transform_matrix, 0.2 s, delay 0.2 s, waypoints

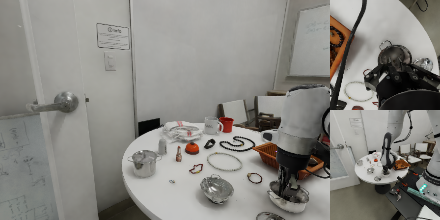R 418 70 18, 0 -1 -100, -27 96 -1, 23. Camera 430 639 403, 61 -75 -25, -78 -63 1
matrix: -0.963 -0.270 -0.003 0.418 -0.270 0.963 -0.009 0.070 0.005 -0.008 -1.000 0.018; gripper: 0.023

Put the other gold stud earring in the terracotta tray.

matrix: -0.964 -0.268 -0.001 0.418 -0.268 0.964 0.000 0.071 0.001 0.000 -1.000 0.018; gripper: 0.000
